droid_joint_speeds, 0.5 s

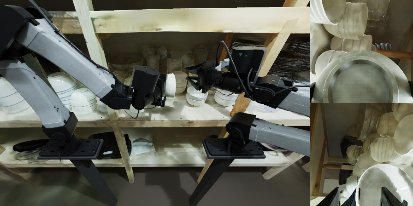R joints 44 17 19 -10 4 79, 189 -145 234, 76 63 -14, 2 -25 -97, 39. L joints -80 89 36 36 -48 -108, 191 -50 173, 84 -50 -20, 22 -3 98, 86. Camera -256 -4 427, 79 -1 -61, -1 -100 1

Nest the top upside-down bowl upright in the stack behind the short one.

[0.00, -0.01, 0.00, 0.00, 0.00, 0.00, 0.59, -0.01, 0.00, 0.00, 0.00, -0.01, 0.00, 0.39]
